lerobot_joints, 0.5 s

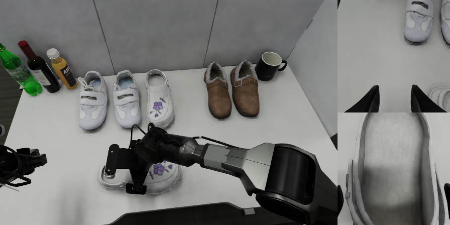R joints 61 125 -91 10 45 -32, 224 133 82, 3 35 -94, 100 -9 0, 101. L joints 24 48 -41 -15 51 22, 228 355 251, 61 6 -79, 11 -99 1, 32. Camera 26 43 712, 53 -5 -84, -9 -100 0
{"right_j1.pos": 61.1, "right_j2.pos": 124.9, "right_j3.pos": -91.1, "right_j4.pos": 10.2, "right_j5.pos": 45.1, "right_j6.pos": -32.5, "right_grip.pos": 100, "left_j1.pos": 23.6, "left_j2.pos": 48.3, "left_j3.pos": -41.4, "left_j4.pos": -15.1, "left_j5.pos": 50.7, "left_j6.pos": 22.4, "left_grip.pos": 31}

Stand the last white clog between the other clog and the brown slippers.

{"right_j1.pos": 61.0, "right_j2.pos": 125.9, "right_j3.pos": -91.6, "right_j4.pos": 10.1, "right_j5.pos": 45.5, "right_j6.pos": -32.4, "right_grip.pos": 58, "left_j1.pos": 23.6, "left_j2.pos": 48.3, "left_j3.pos": -41.4, "left_j4.pos": -15.1, "left_j5.pos": 50.7, "left_j6.pos": 22.4, "left_grip.pos": 31}
